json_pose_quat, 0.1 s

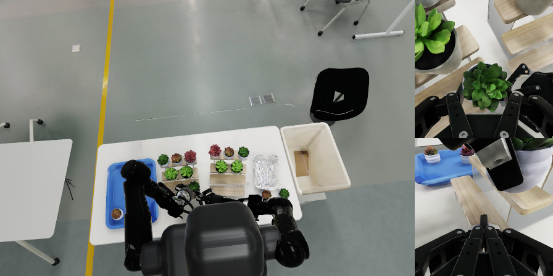R 256 74 68, 32 85 -42, 94 -35 0, 0. L 285 84 143, 43 -24 -87, -48 -88 1, 61. Camera 24 4 1356, 41 0 -91, -4 -100 -1
{"right": {"position": [0.256, 0.074, 0.068], "rotation": [0.308, -0.694, -0.478, -0.442], "gripper": 0.000}, "left": {"position": [0.285, 0.084, 0.143], "rotation": [0.065, 0.938, -0.237, 0.244], "gripper": 0.061}}

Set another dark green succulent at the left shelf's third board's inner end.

{"left": {"position": [0.292, 0.081, 0.138], "rotation": [0.061, 0.939, -0.228, 0.248], "gripper": 0.049}}
